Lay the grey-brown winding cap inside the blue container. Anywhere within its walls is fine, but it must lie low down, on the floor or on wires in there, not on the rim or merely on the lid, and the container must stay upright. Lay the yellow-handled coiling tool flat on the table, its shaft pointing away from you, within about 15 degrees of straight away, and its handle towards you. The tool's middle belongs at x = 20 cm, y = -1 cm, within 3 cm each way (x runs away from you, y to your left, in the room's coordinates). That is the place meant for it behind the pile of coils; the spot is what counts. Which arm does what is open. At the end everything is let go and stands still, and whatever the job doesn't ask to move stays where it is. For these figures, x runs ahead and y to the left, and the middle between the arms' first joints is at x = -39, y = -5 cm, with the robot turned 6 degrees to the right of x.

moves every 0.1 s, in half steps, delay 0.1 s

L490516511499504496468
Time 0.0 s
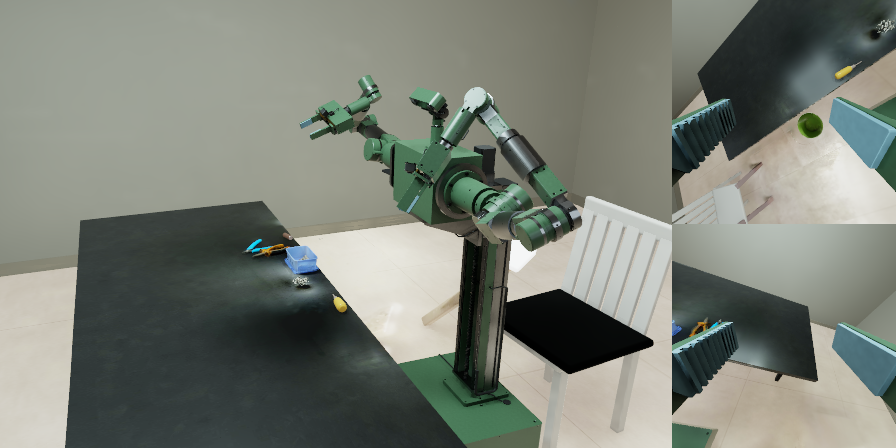C519 R474614816413536467457473586086e522626912 L539613588446582480519535592086e614604549

L479530522498510493468
L465552536494518487483
L458566546492524480500
L448582556491534471500
L443590562491540467500
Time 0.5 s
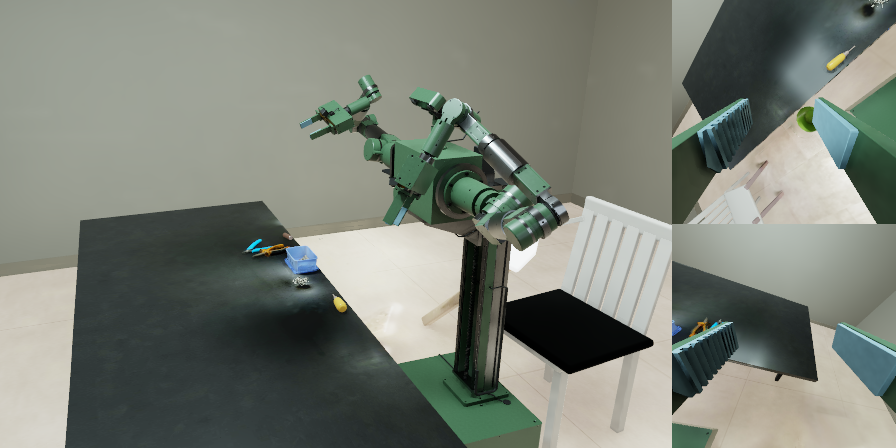C519 R474614816413536468457473586086e522626912 L531626596455587483537536586056e605602550

L440594565493544466500
L440594565496548464500
L442594566498550465500
L442594566500550466500
L443596564503546469500
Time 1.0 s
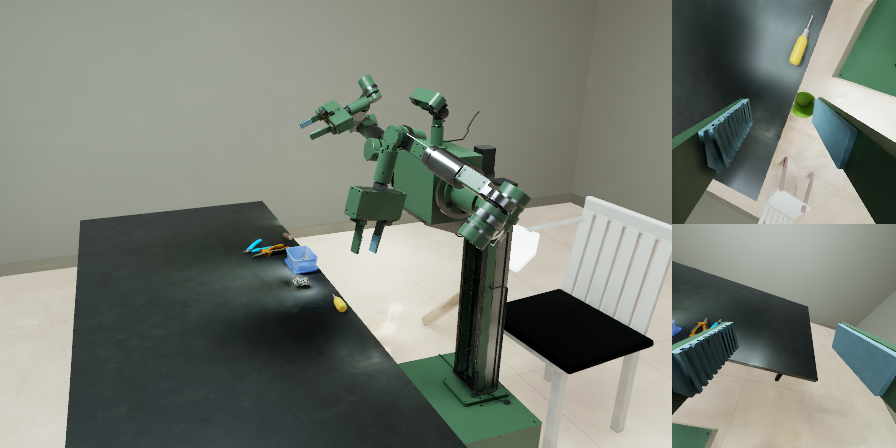C519 R474614816413536468457473586086e522626912 L516651612480598492579521558055e580601555

L443596564506544472500
L454592551506536477500
L464590540506528483500
L481572523505516491500
L492556510503504497500
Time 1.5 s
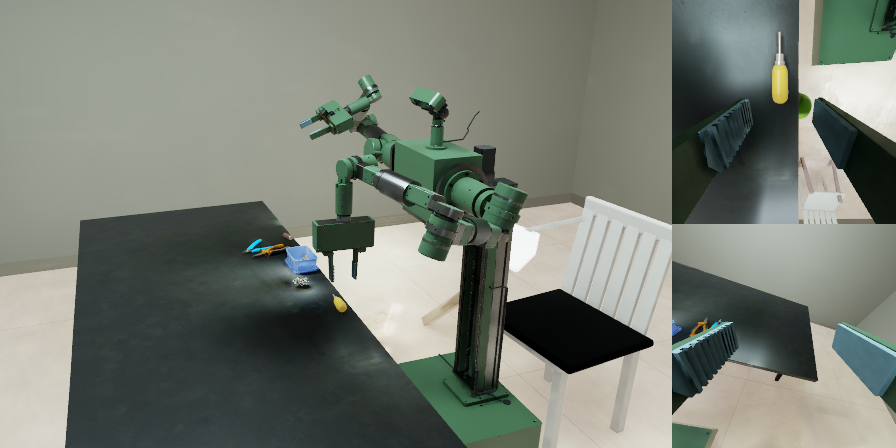C519 R474614816413536468457473586086e522626912 L505675624500600499596501529055e559609563

L495528502
L497506503
L497496503
L497496501
L497498501
L495498502
L497498501
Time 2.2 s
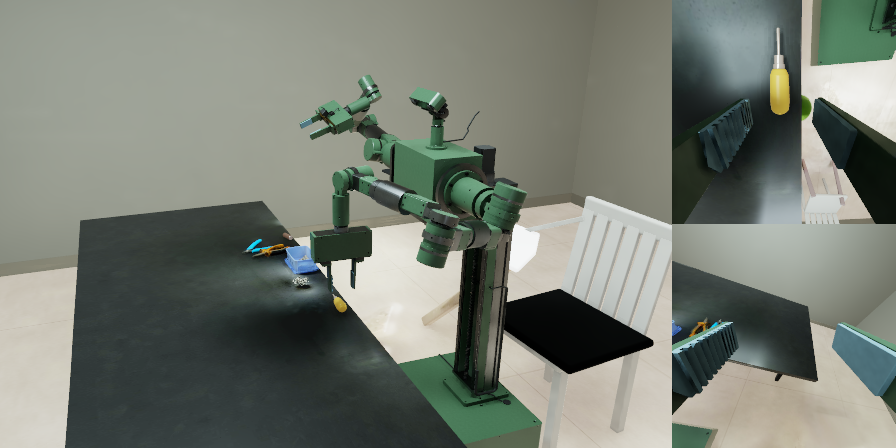C519 R474614816413536468457473586086e522626912 L504681625501600499596499528055e557613563

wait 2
L496522505
L493544508
L495560507
L497564503500502500500
L499548502
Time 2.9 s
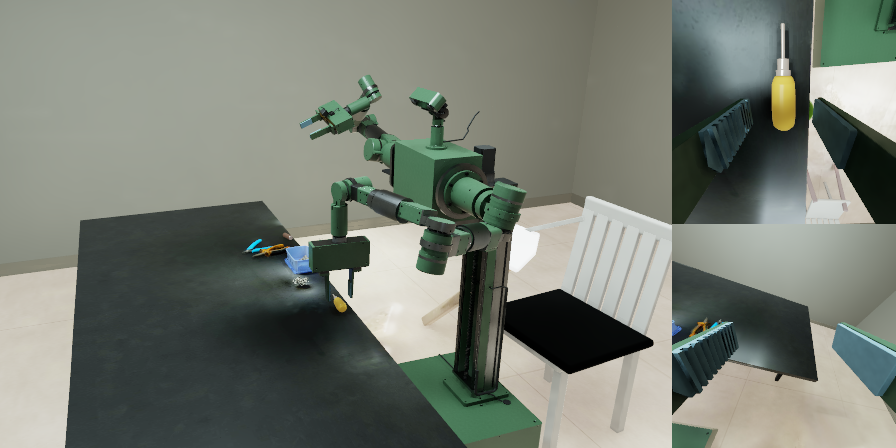C519 R474614816413536468457473586086e522626912 L503691626500600500596500528055e556617563

L500530500
L500514500
L502504501
hold
hold
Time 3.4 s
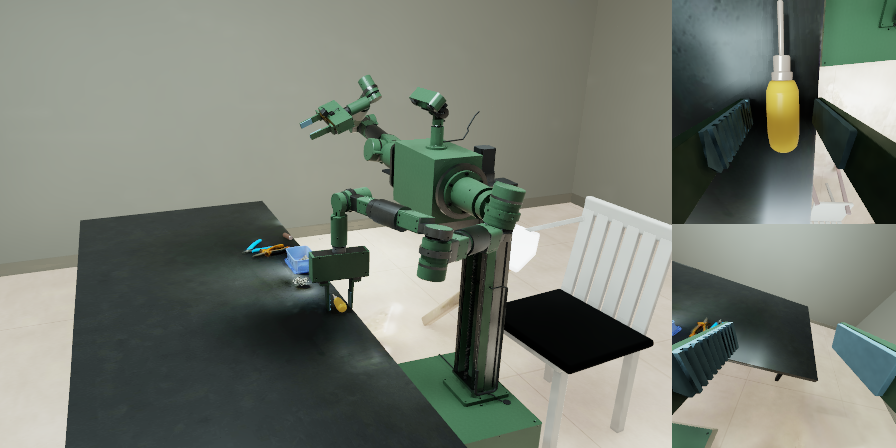C519 R474614816413536468457473586086e522626912 L503695626500600499596500527055e555620563

hold
L500500500500500500460
L500500500500500500460
L500500500500500500461
L500500500500500500475
L500500500500500500475
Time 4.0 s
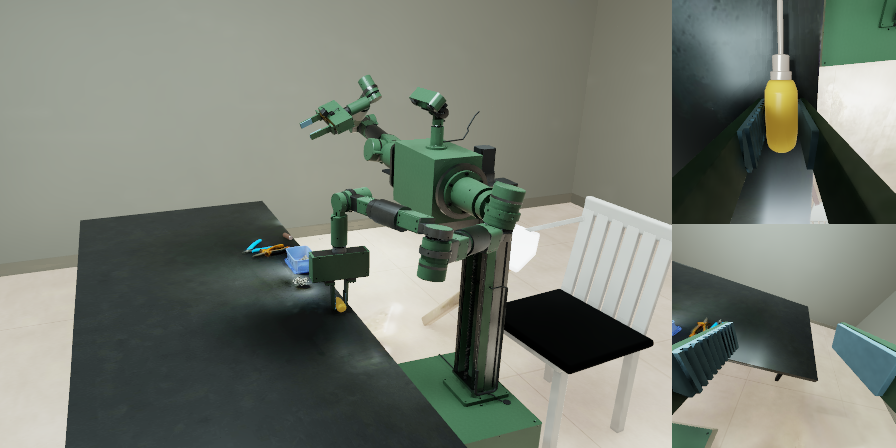C519 R474614816413536468457473586086e522626912 L503695626500600500596500527026e555620563

L500500500500500500475
L500480500
L497460501
L476446515500482500490
L456440529500462500490
L439460539500444500490
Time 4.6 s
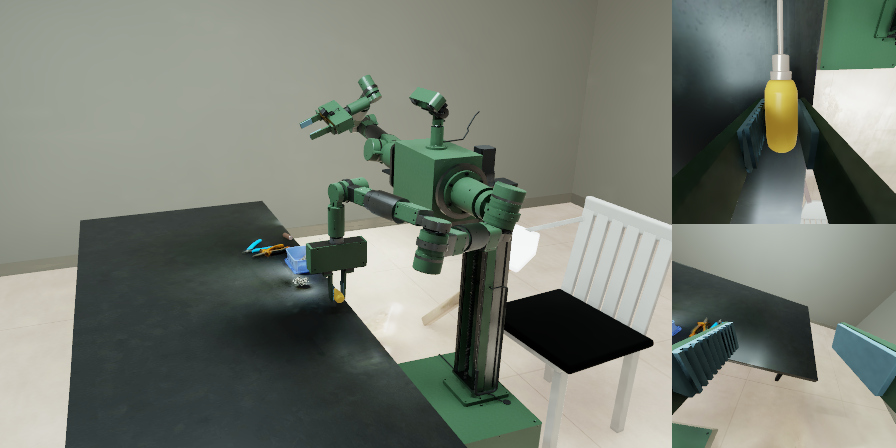C519 R474614816413536468457473586086e522626912 L499686629501600500591499541026e551615567

L428486546498432499490
L430498547498430499490
L435498544500430500490
L437498543500430500490
L438500541500430500490
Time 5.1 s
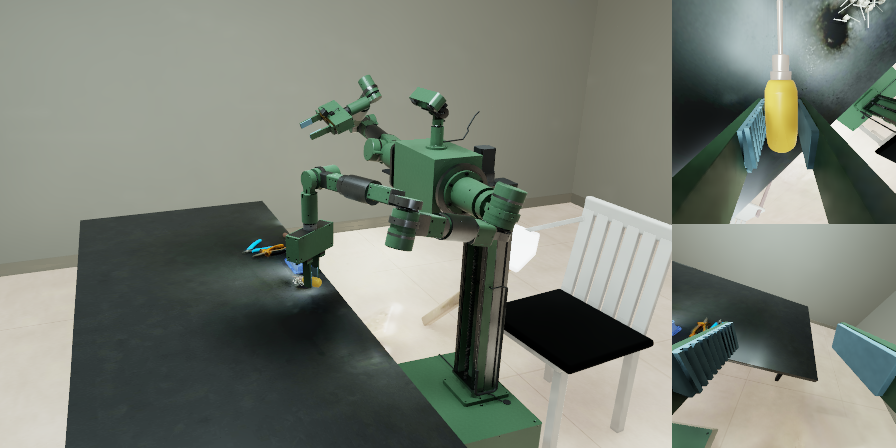C519 R474614816413536468457473586086e522626912 L483684639501600499551500586026e539609580

L437500543500430500490
L436500543500430500490
L432500546500430500490
L429502549498428499490
L432522547498442499490
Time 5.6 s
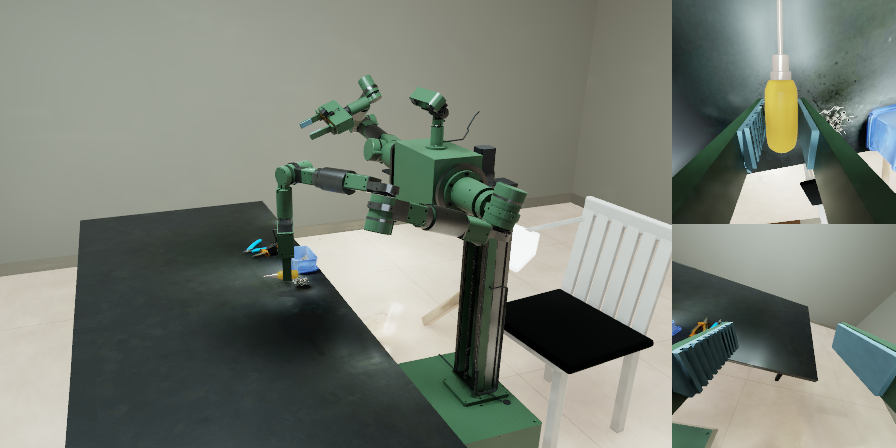C519 R474614816413536468457473586086e522626912 L463684652501600499478501598026e527607598

L437540543500456500490
L467548526500476500490
L491548512
L499536502
L500522500
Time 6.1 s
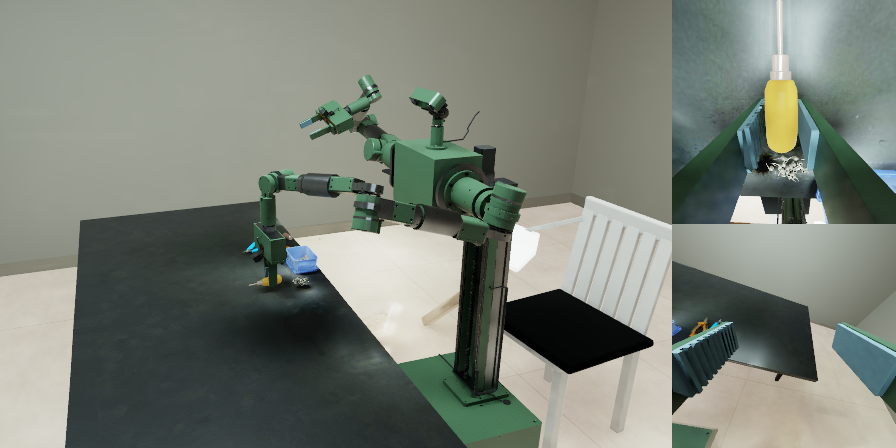C519 R474614816413536468457473586086e522626912 L455693657501600499459501591026e521611610

L500510500
hold
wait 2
L499500502500500500519
L499500502500500500519
L500500500500500500514
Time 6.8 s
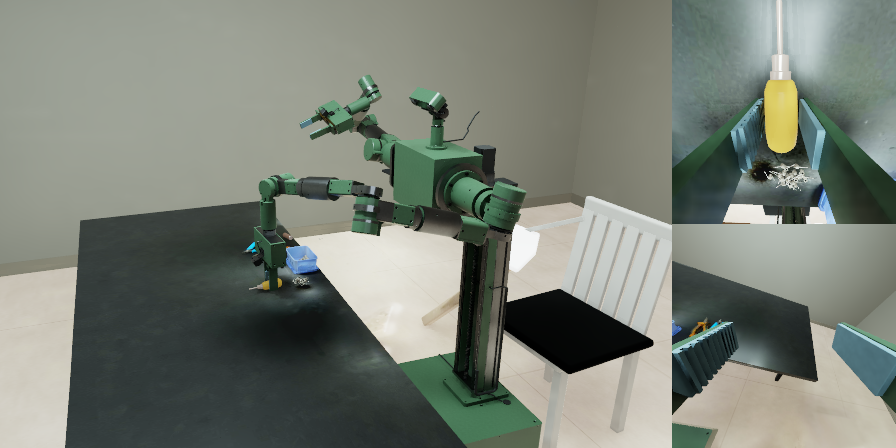C519 R474614816413536468457473586086e522626912 L455695657501600499459501591044e521612610

hold
hold
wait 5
R495514483496502492460 L500480500
R492528469491506484460 L500460500
R486548450485512471473 L509438488
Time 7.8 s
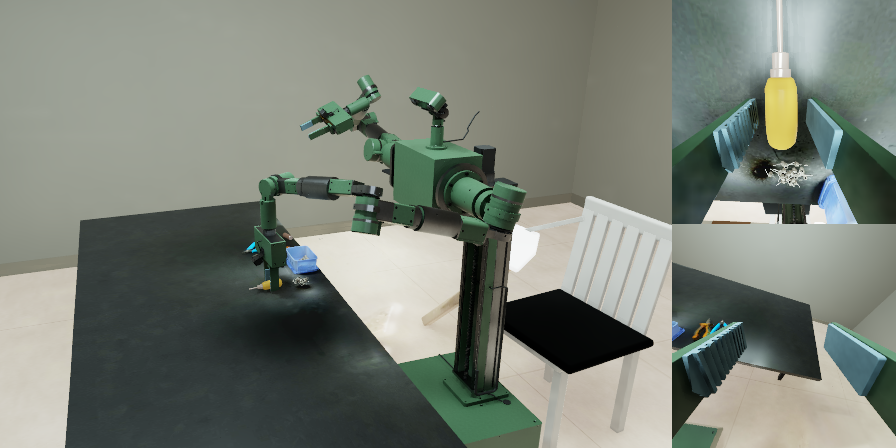C519 R473616814414539468457477587061e522621910 L455693657501600499459501591044e521611609

R483562436480516461492 L517422476
R481570429478522454500 L536426447
R482572427479528448500 L553438424
R481570429481532446500e463346408 L555452420
R482568432481536446500e451374401 L549460429
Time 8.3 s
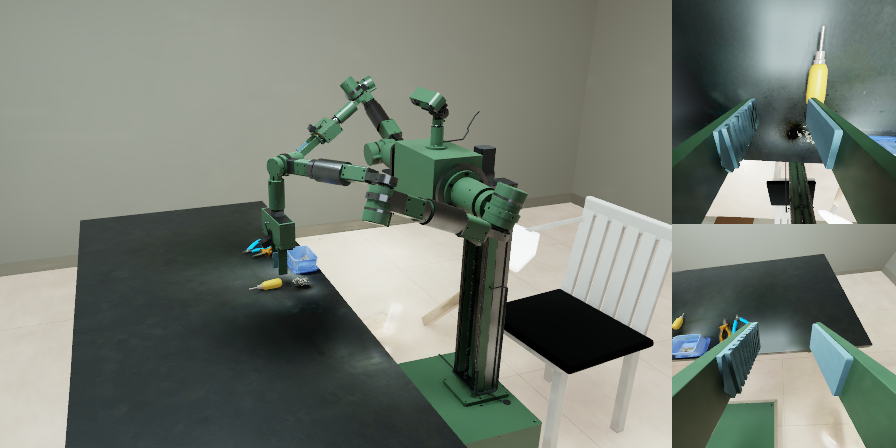C519 R468633794431567474478515596045e517586896 L465675644501600499459501591044e530602597

R485564435484538450500 L538470443
R485564437486540450500 L528478457
R485564437488544451500 L514490479
R485564435491546450500 L504496495
R486566433496546452500
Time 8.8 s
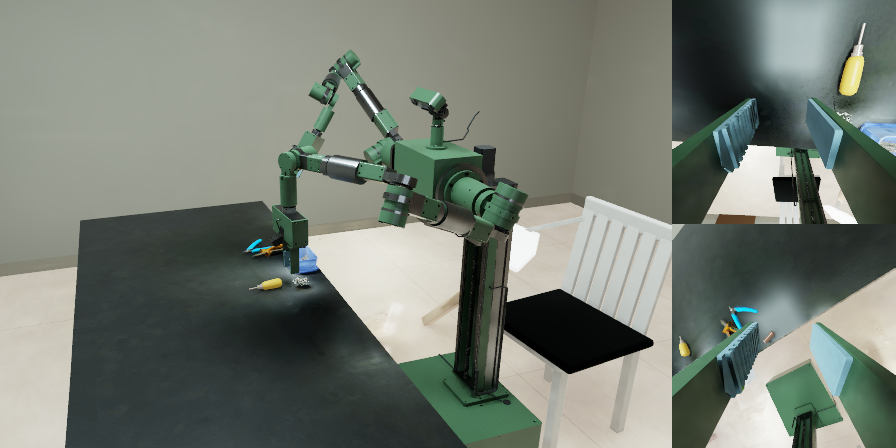C519 R464647779456588484523528593045e502566872 L471671634501600499459501591044e537599587

R486566433499548455500
R485572429503550456500
R483578424505552457500
R487584436507544464500
R491586450509538469500
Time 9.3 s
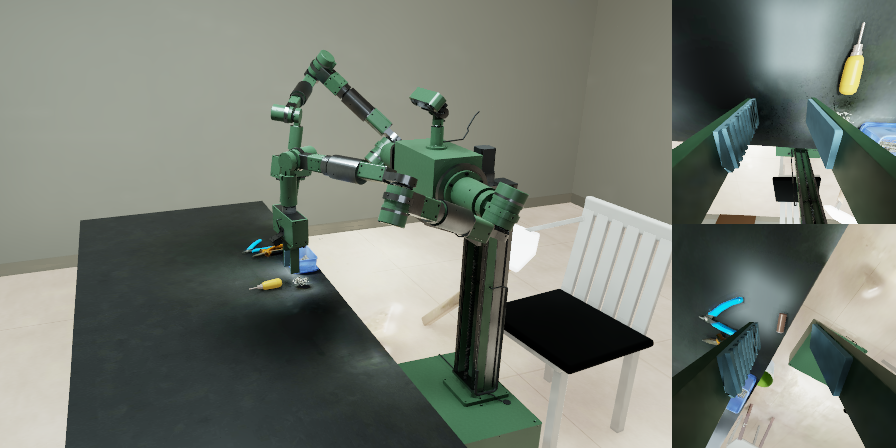C519 R459668759492600497573508568045e479566841 L472671635501600499459501591044e537599587

R497572473506522483500
R501558492502506494500
R502530501
R500510500
hold
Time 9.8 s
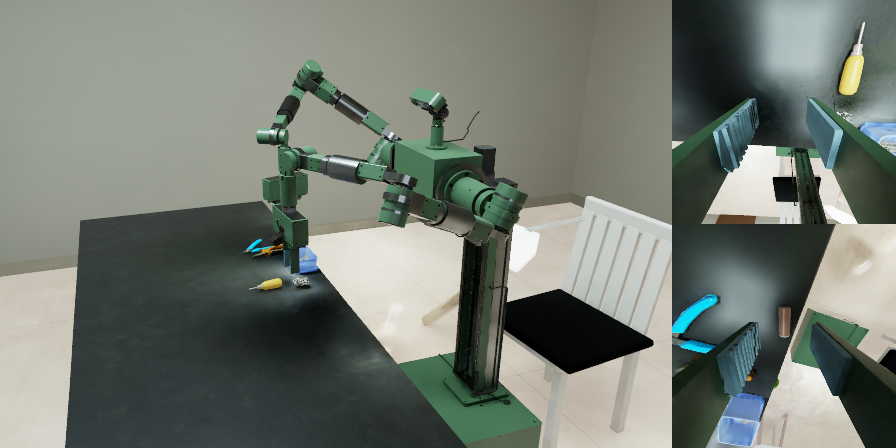C519 R458680756500600500580500560045e471573830 L472671635501600499459501591044e537599587

hold
R501522498
R499546496
R501562496
R501566498
R502548501
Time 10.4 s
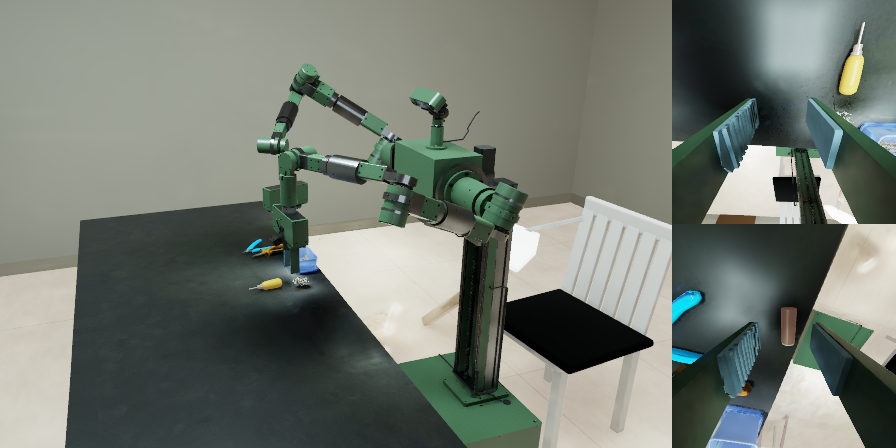C519 R458691754500600500580500560045e468576827 L472671635501600499459501591044e537599587

R502530501
R500514500
R500506500
hold
hold
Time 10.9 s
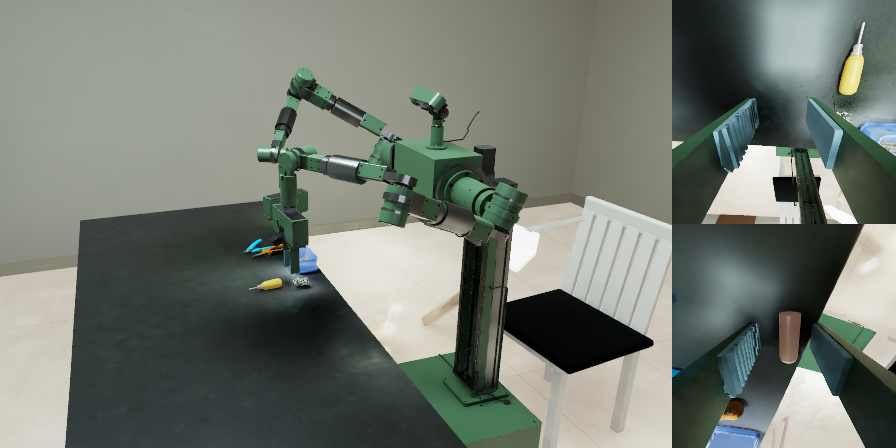C519 R458695754500600500580500561045e466578825 L472671635501600499459501591044e537599587

hold
R500500500500500500460
R500500500500500500460
R500500500500500500471
R500500500500500500486
R500500500500500500485
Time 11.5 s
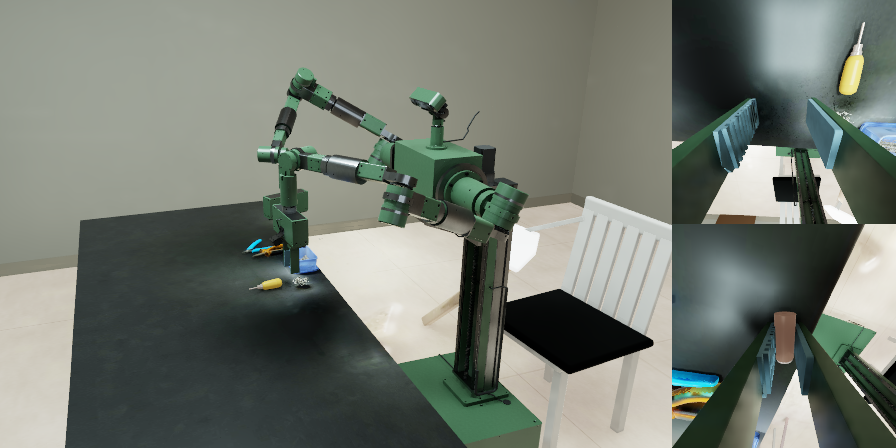C519 R458695754500600500580500561016e466578825 L472671635501600499459501591044e537599587

R500500500500500500485
R492480497
R484458492
R486442463500488500490
R494436440500474500490
R515456412500456500490
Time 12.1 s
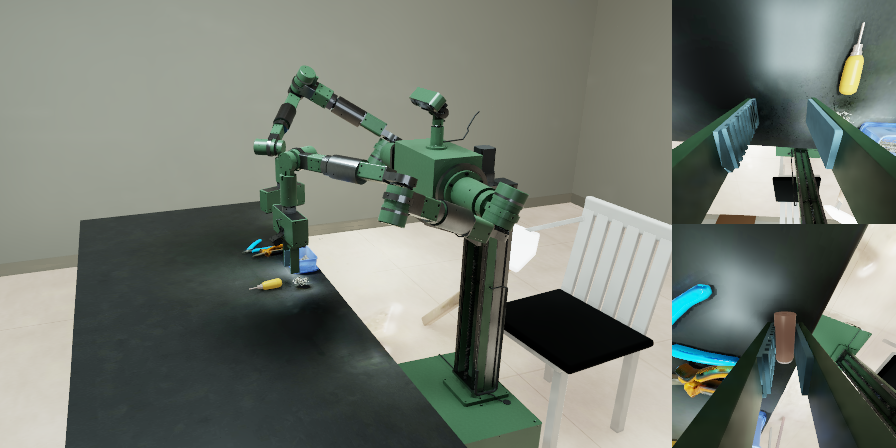C519 R456684748500600501574499568016e467577820 L472671635501600499459501591044e537599587

R531480396500444500490
R542492392500434500490
R543494392500430500490
R543496392500430500490
R543496392500430500490
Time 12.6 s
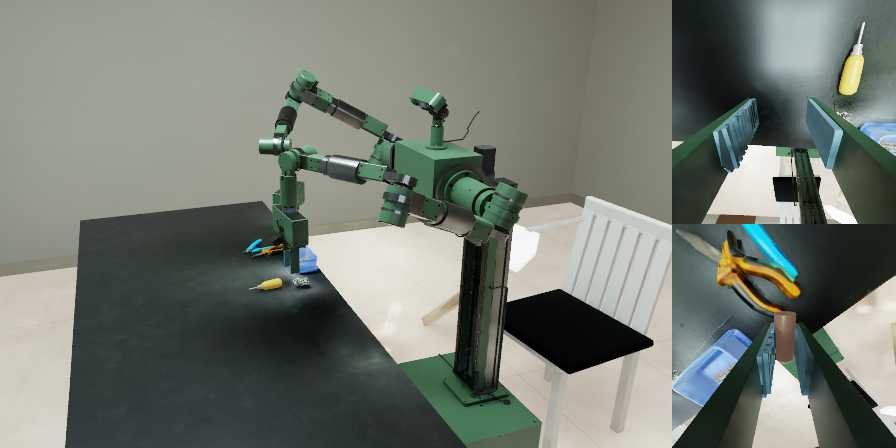C519 R466680720500600500522500598016e467581799 L472671635501600499459501591044e537599587

R542496396501440498490
R540496402501448498490
R532498424500464500490
R524500445500476500490
R512500472500488500490
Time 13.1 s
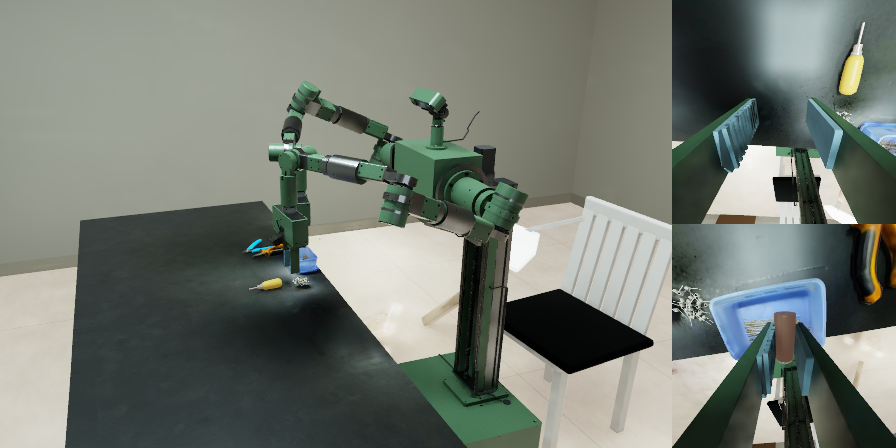C519 R474679698500600500479500598016e469587780 L472671635501600499459501591044e537599587

R503500491
hold
hold
R498520499
R496540499
R497550501
